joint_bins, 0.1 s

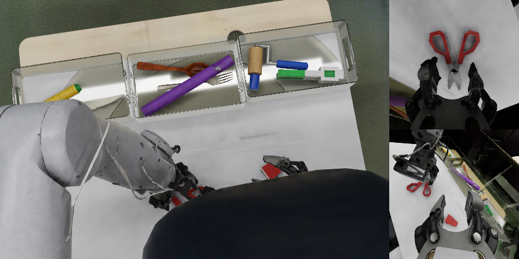R joints -43 -21 -27 -117 -66 36 -18, 234 -110 174, 63 71 -33, 78 -52 35, 48. L joints -6 -98 73 -89 37 -10 3, 218 72 34, -23 -18 -95, -70 71 4, 69. Camera 187 34 1117, 16 -2 -99, -15 -99 0

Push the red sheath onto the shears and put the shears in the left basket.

128 128 128 128 128 128 128 102 129 127 128 130 127 127 127 147
